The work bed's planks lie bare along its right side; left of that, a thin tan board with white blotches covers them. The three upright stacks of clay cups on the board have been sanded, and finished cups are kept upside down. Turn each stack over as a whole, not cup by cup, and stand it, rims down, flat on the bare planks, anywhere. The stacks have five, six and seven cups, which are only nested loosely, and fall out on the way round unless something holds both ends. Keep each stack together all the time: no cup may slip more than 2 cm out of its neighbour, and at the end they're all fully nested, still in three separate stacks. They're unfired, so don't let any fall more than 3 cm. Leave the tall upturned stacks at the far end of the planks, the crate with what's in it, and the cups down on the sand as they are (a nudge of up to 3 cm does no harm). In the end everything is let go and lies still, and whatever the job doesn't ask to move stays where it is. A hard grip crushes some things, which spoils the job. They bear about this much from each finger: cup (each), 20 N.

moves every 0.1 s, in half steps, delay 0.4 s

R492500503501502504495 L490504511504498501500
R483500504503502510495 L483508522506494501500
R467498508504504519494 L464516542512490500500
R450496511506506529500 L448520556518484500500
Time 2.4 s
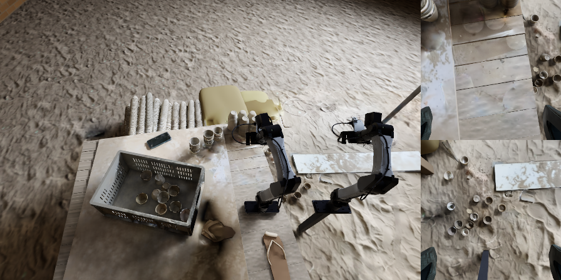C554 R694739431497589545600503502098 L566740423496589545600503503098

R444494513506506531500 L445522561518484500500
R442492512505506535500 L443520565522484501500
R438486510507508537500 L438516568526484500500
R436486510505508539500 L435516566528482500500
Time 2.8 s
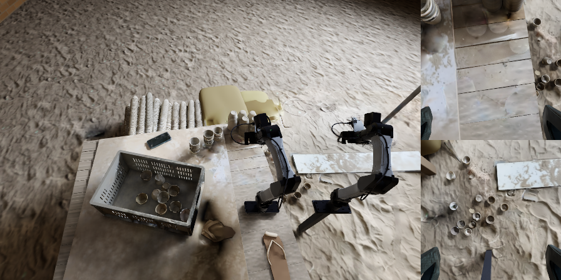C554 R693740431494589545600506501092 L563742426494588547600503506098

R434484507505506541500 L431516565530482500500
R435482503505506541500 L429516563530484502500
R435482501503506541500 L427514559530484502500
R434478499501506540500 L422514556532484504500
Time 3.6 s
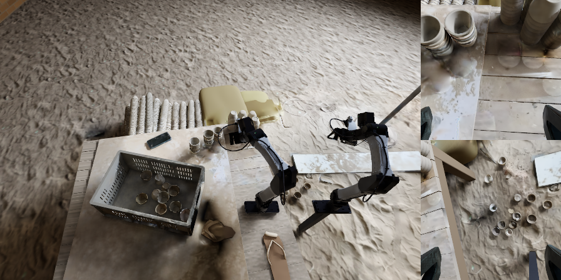C554 R678740433470584545593537494091 L543753440482579559597503526098

R439472492495504540500 L417512531533484509500
R437472487495502540500 L416512525533484510500
R439472486493502539500 L412512520535484513500
R444472484493500537500 L415512517533484512500
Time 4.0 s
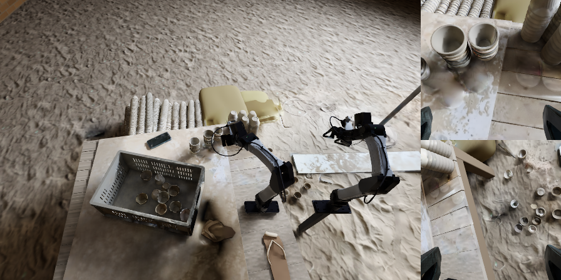C554 R670738433458579545585551490091 L531760444474572564593502536098

R453472486496500532500 L416512509532486514500
R461476489497500526500 L417510503534486515500
R467476490499498520500 L420510497534486517500
R477478491500498516500 L424514492532486518500
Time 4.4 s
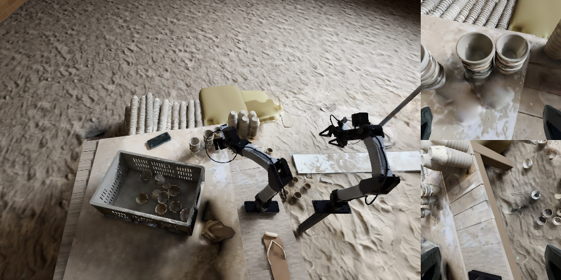C554 R663737432446573542576564485091 L518767444464564568589502545098

R483482494503498510500 L427514488532486518500
R487484494503498508500 L431512487532488520500
R489484494505498507500 L441512488530490520500
R491486495505498507500 L454508494526492518500
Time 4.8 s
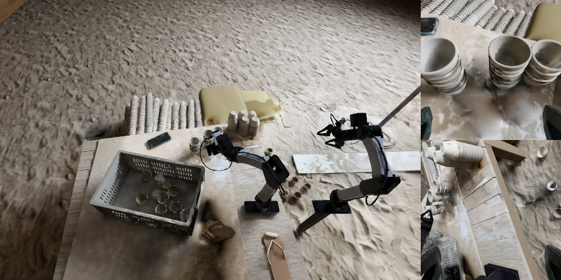C554 R659735431440569539569570481091 L506775441454555570584501554098

R491486495505496507500 L466502497524496517500
R491488495503496504500 L472496500520496515500
R494492497 L476494499518498513500
R496494499 L480492501515498510500
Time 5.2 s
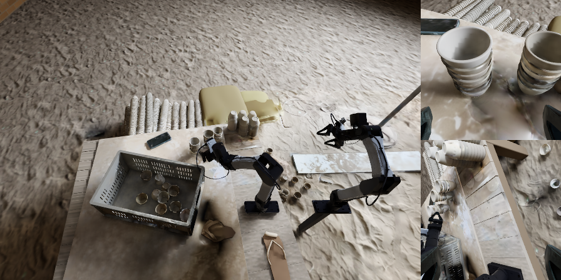C554 R658735431439569539567571480091 L497783437445546570579501561098

R500496500 L486496502513500508500
L492500503511500506500
L494506503510502503500
L494508503508502503500
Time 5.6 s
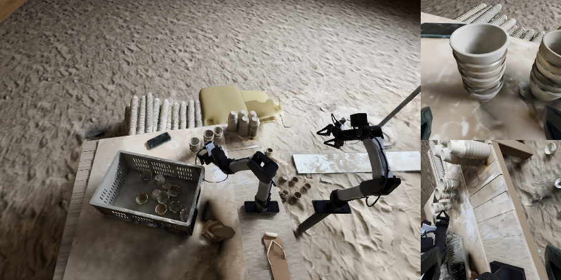C554 R657734430437567539566573482091 L493787436441539571577501564098

L494506503508500503500
L496502503506500503500
L498498502506502501500
L497496504
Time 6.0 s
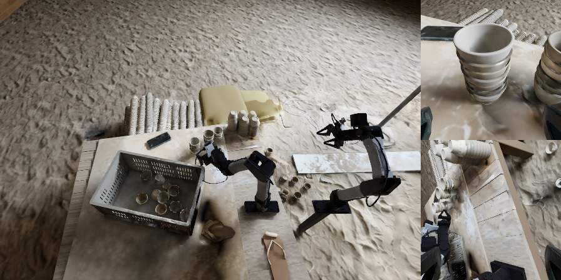C554 R657734430436566539566573482091 L492788436440536571577501564098

L498496502
L498496502
L498498502
hold
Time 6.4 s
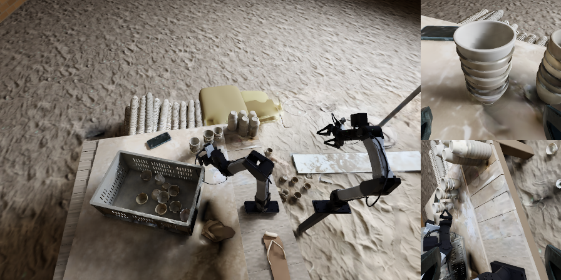C554 R657733430436566539566573483091 L492790436440535572577501564098

hold
hold
hold
hold
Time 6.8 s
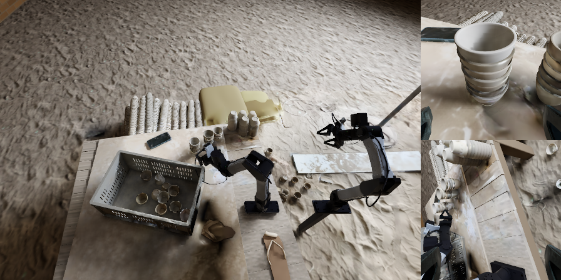C554 R657733430436566540566573483091 L491789436440534572577500564098

hold
hold
L493516509502498502495
L483530518503498504495
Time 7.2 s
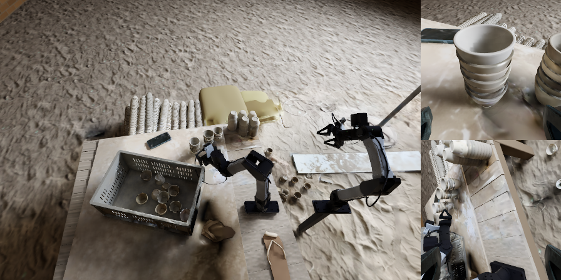C554 R657733430436566539566573483091 L491789436440533573577500563098

L471548532507498507495
L460544543513498512495
L460508539514498516495
L457490547517498521495
L454482556521498523500
L452490560519498521500
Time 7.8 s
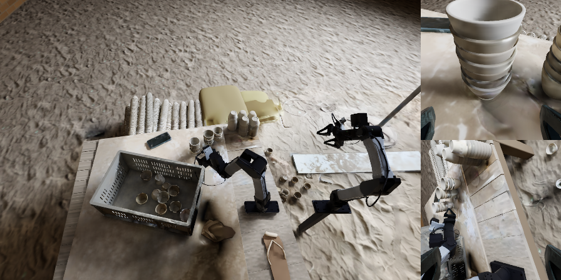C554 R657733430436566539566573483091 L489799437441535573577498564092

L461500553516498516500
L470488540512498514500
L475478533512498514500
L485476524509498511495
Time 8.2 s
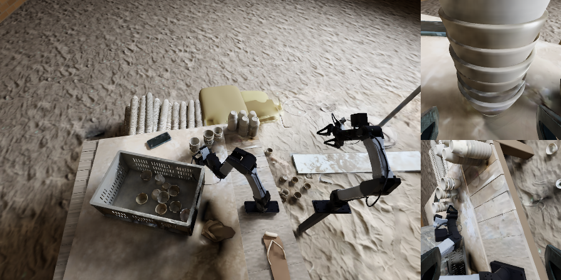C554 R657733430436566539566573483091 L483804444439527575577499564086

L492482517505498507495
L496486514503498504495
L496488514501498504495
L496488512501498504495
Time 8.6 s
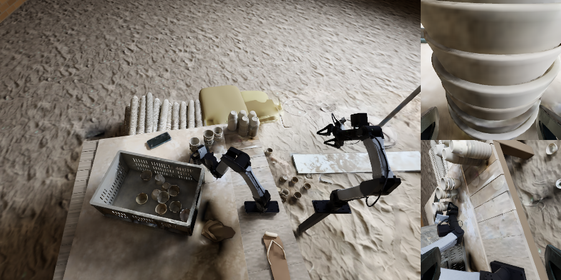C554 R657733430436566539566573483091 L479806449438520576577499563085

L496488512501498504495
L497492510502498502495
L497496506502498502495
L498498502500498500495
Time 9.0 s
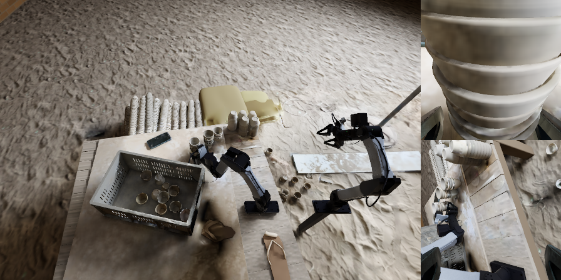C554 R657733430436566539566573483091 L478806449438519576577499564078

L496500497500498500495
L496498497
L496498497
L496500497
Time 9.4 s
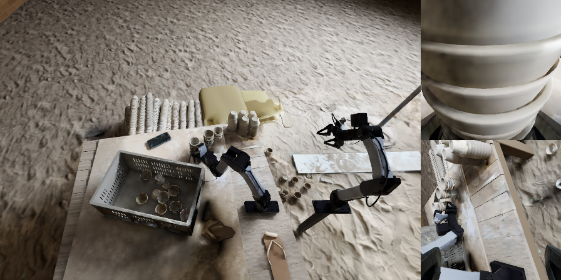C554 R657733430436566539566573483091 L478805451437517576577500564071

L496498497
R484496496497500510500 L496490497500500500495
R471490490492500517500 L498482498500500500508
R452484479482500530500 L508458497499508504500
R437476471476498541500 L518434498497518508500
R430472464472496547500 L535412497496532514500
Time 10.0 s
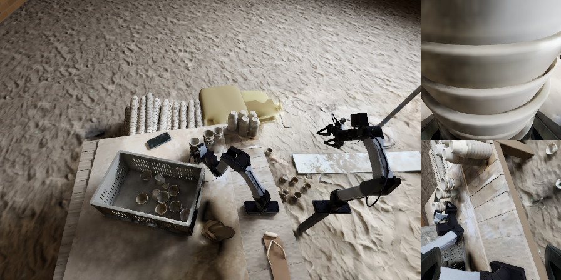C554 R657733430436566539566573483091 L478805451437517576577500564069

R429470460467494548500 L549392495499546522500
R431466454466492546500 L563372496506554531500
R438464453464492546500 L574352504513560538500
R456474464473494535500 L561360512517550539500
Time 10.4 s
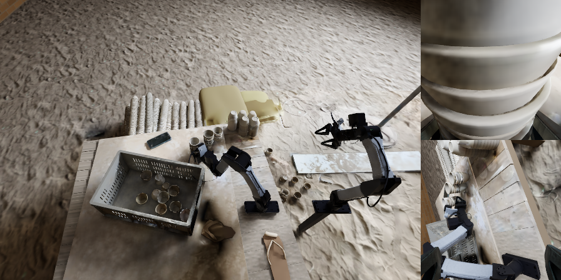C554 R651732428429562534558579477091 L479804450439521576578499562069

R471482474480496526500 L548370517519540537500
R470480470481494524500 L557374510519540537500
R463476463474492527500 L573370500519546539500
R463476461474490527500 L575366496519546539500
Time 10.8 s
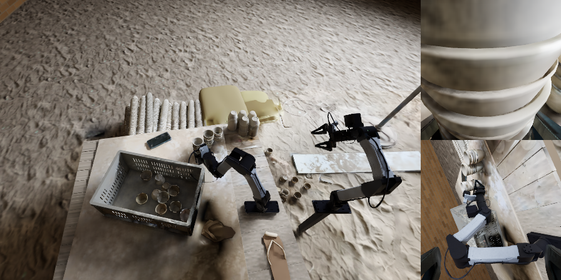C554 R643728423418552523543584466091 L485800447454526585588501548069

R465474459472490527500 L581356497522548543500
R467474457470488526500 L589358496522548543500
R468474455470488526500 L594370492521548541500
R470474454470488526500 L601378487521550539500
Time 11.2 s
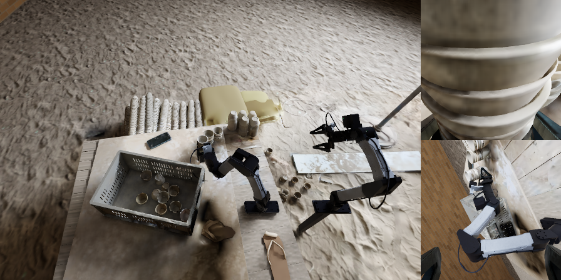C554 R638726420413545517535584458091 L492794447466523591594504534069

R472474454469486524500 L603384486521548537500
R472472454469486524500 L608390480519548537500
R479478465475488519500 L585404485518540533500
R483480463475488519500 L587408485518540533500
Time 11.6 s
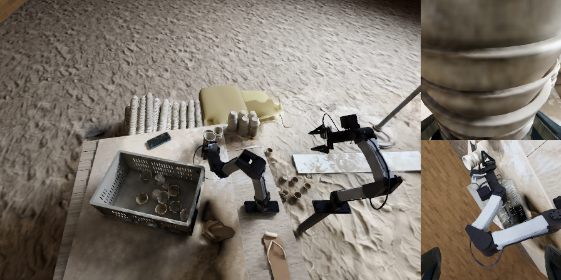C554 R634724416408538508529581449091 L501783446480516597598510518069

R483478461473486519500 L593414482520540531500
R482476455471484518500 L608414476518542531500
R485480462476486515500 L593418480518538529500
R488482466480488513500 L595416481520538531500
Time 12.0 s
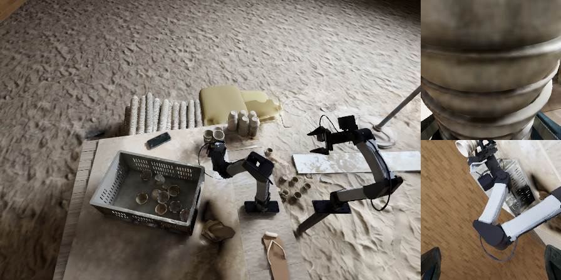C554 R631722411405531500525576440091 L512775444495511599599517504069

R492486469480488511500 L604422480520540529500
R492486469480488511500 L616426475519544527500
R494488471485490510500 L598432479519538527500
R495492477487492508500 L598430477519538527500
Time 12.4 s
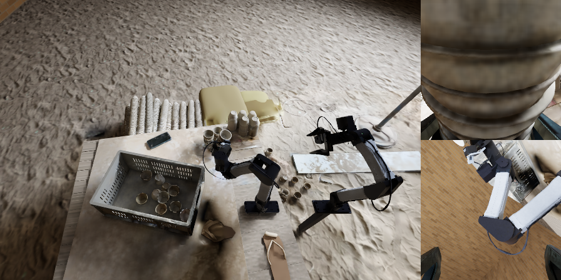C554 R628719408403525492524571434091 L521769442506507600597522493069

R498494482491494507500 L600438473519536525500
R498494484493494507500 L613438469519540525500
R498496486495494505500 L597442473517534522500
R500496486495496505500 L595440472519534523500
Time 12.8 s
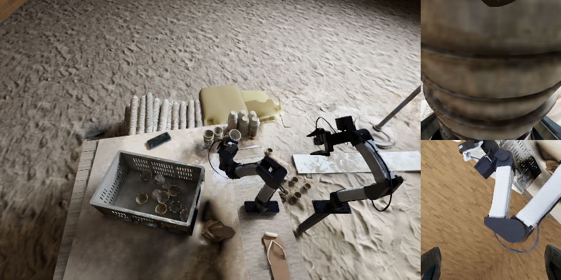C554 R627718405403521488524567430091 L532763440519503598594527481069

R500496488497496504500 L597444469519534521500
R499498492 L609446466519538521500
R499498496 L591450468518532519500
L591448468518532519500
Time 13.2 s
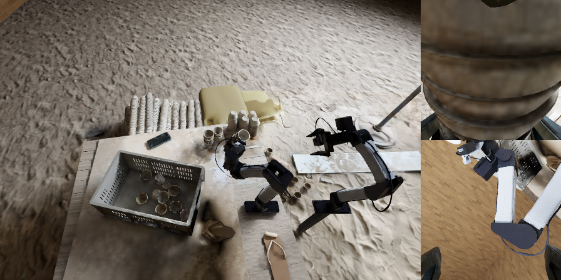C554 R627718405403520486523566429091 L543758438531500595589533470069

L591452466518532519500
L604452464518534517500
L585458467516528516500
L583460465518528515500
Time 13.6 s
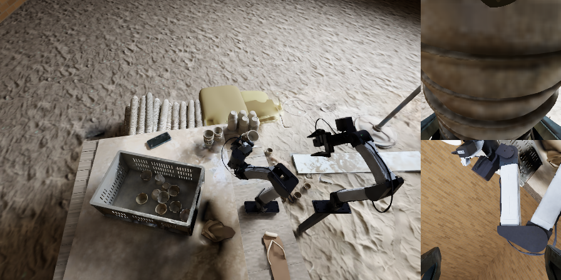C554 R627717403403518485523566429091 L555753436544497590583539460069

L583460465518528513500
L596462460518530513500
L579464464517524512500
L578460462518524513500
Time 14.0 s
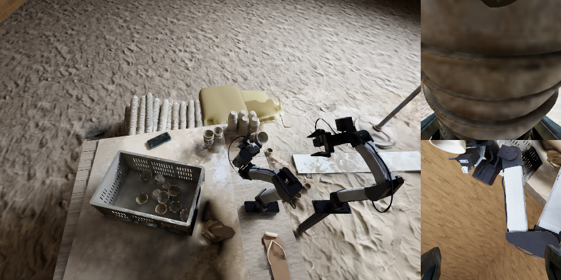C554 R627718403403518485523566428091 L567748433557494582575545451069

L579464464519524511500
L590466464517528508500
L569472469515520506500
L565470468518520504500
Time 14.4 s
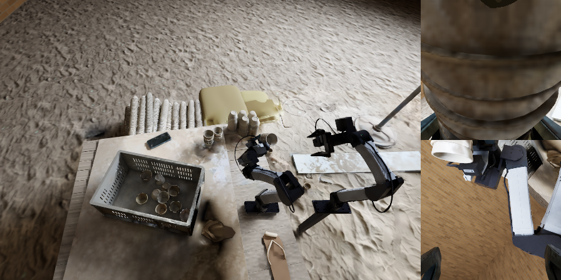C554 R627718403403518485523566428091 L579744430568492573566551444069

L567472469516522502500
L577472466516526502500
L554476475514516502500
L541474477516512500500
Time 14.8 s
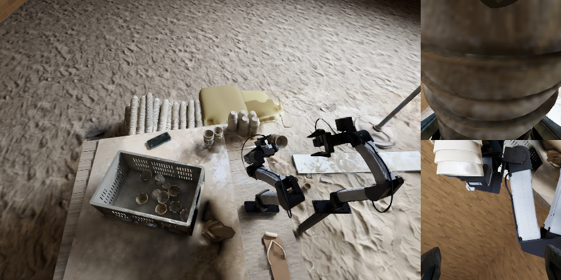C554 R627718403403518485523566428091 L591741426578490561555557439069

L537474481516510498500
L539474481516512498500
L537474483514510498500
L526474489513506496500
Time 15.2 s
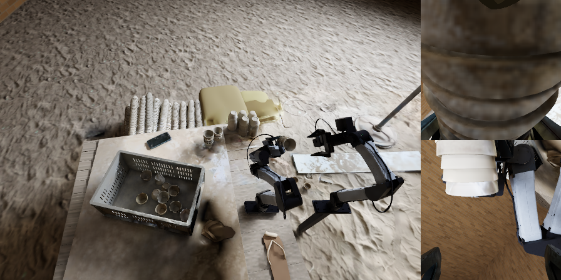C554 R627718403403518485523566428091 L601739423587489548544560434069

L519474492511504495500
L517474494513502496500
L515472496511502495500
L515470496511502493500
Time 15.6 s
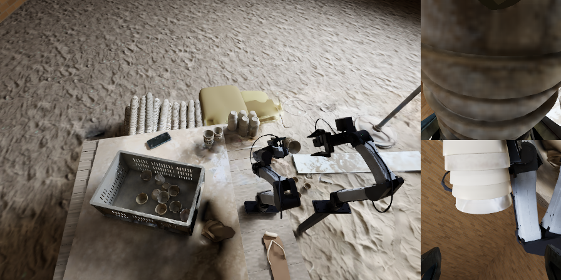C554 R627718403403518485523566428091 L608738420591488539537564433069

L515470496511502493500
L510470497511500493500
L506468499511496493500
L500468502509494493500
